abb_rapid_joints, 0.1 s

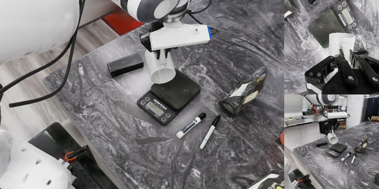R joints 17 -17 -15 -128 1 114 -57, 475 19 177, 4 8 -100, -85 53 1, 18. Camera 45 -351 779, 39 42 -82, 72 -69 0
MoveAbsJ [16.7,-17.5,-15.5,-127.6,1.1,113.8,-56.8], vmax, fine, tool0;
g_MoveTo 18.2;

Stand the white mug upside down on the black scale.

MoveAbsJ [15.4,-15.3,-18.4,-128.9,8.7,124.4,-53.4], vmax, fine, tool0;
g_MoveTo 0.1;
